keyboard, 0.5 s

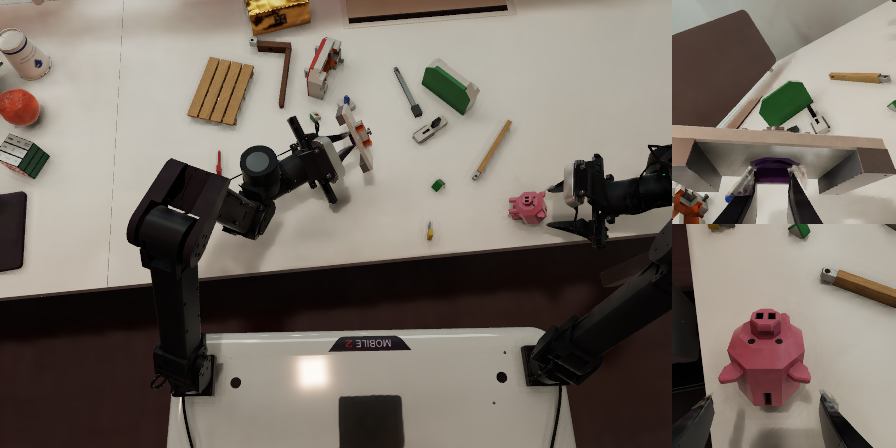R 403 848 326, -68 72 11, 16 -1 99, 64. L 17 801 438, 84 5 54, 43 54 -72, 21. Camera 902, 0 95 33, 100 1 0

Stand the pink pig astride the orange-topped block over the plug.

R> a11 f15 w4 x1 L> x21
